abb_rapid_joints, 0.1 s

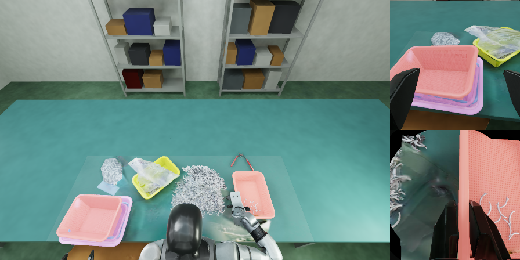R joints -9 -68 -1 -36 91 53 -48, 262 -249 96, 68 -17 -71, 6 -96 29, 9. L joints 74 22 100 4 -74 23 -81, -27 397 319, 95 16 -27, 15 -99 -6, 82. Camera -75 -26 1082, 66 3 -75, 4 -100 0
T_ROB_R: MoveAbsJ [-9.2,-68.4,-1.0,-36.1,91.0,53.4,-47.7], vmax, fine, tool0;
T_ROB_R: g_MoveTo 8.9;
T_ROB_L: MoveAbsJ [73.7,22.0,99.7,3.6,-73.7,23.5,-81.1], vmax, fine, tool0;
T_ROB_L: g_MoveTo 81.8;

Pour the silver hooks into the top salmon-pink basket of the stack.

T_ROB_R: MoveAbsJ [-10.4,-69.8,-2.2,-36.4,93.0,53.8,-49.2], vmax, fine, tool0;
T_ROB_R: g_MoveTo 0.0;
T_ROB_L: MoveAbsJ [74.5,22.1,98.9,4.0,-74.4,22.6,-81.0], vmax, fine, tool0;
